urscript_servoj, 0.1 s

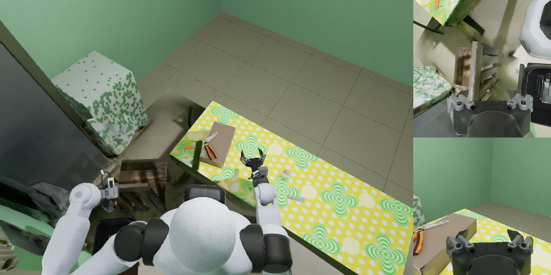R joints -76 76 30 115 12 -25 -7, 541 -220 824, 95 13 -28, 14 -99 3, 90. L joints 131 -43 -102 -138 13 20 78, 224 434 871, 30 4 -95, -93 -22 -30, 90. Camera -102 -11 1965, 52 3 -85, 5 -100 0
servoj([-1.3189, 1.3232, 0.5203, 1.9984, 0.2099, -0.4413, -0.1153]) # right
rq_move(0) # right
servoj([2.2847, -0.7492, -1.7716, -2.4092, 0.2286, 0.3449, 1.3594]) # left
rq_move(0) # left

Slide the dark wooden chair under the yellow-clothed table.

servoj([2.3606, -0.6978, -1.8437, -2.4200, 0.3557, 0.3141, 1.4921]) # left
